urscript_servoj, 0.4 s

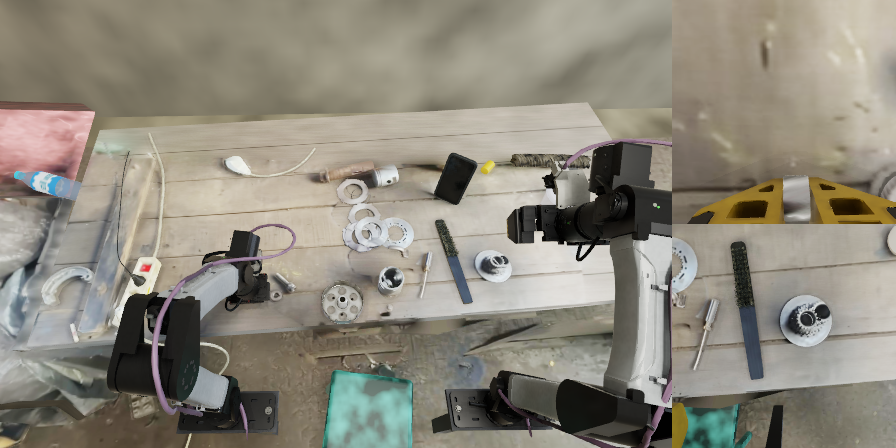R joints -12 76 97 -84 -5 -11, 270 -332 312, 46 0 -89, 0 -100 0, 94. L joints -7 89 41 -31 -2 -10, 267 262 14, 20 1 -98, 6 -100 0, 9. Camera -83 47 898, 53 1 -85, -1 -100 -1
servoj([-0.2107, 1.3332, 1.6931, -1.4659, -0.0934, -0.1882]) # right
rq_move(0) # right
servoj([-0.1283, 1.5494, 0.7102, -0.5377, -0.0398, -0.1811]) # left
rq_move(231) # left

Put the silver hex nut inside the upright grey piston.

servoj([-0.1362, 1.3941, 0.9825, -0.9513, -0.0348, -0.1609]) # left
rq_move(255) # left
